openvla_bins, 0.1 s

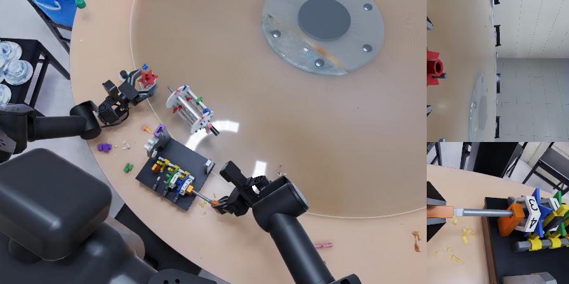R 20 215 873, -64 36 68, 44 -55 71, 14. L -254 -253 1038, 69 -69 22, 72 66 -21, 83. Camera 1010, 0 -30 -95

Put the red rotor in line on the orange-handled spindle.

128 128 128 128 128 128 0 129 130 121 138 129 135 100
